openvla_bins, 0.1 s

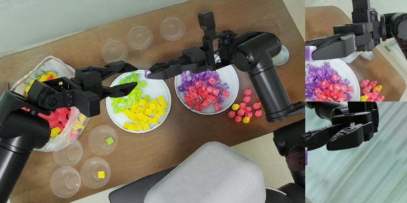R -6 -78 892, -93 32 -16, -29 -38 88, 19. L -51 -70 862, 80 -21 56, -4 92 39, 35. Camera 1105, 0 -23 -97

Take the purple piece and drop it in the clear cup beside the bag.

128 128 128 128 128 128 39 127 128 127 128 128 128 99
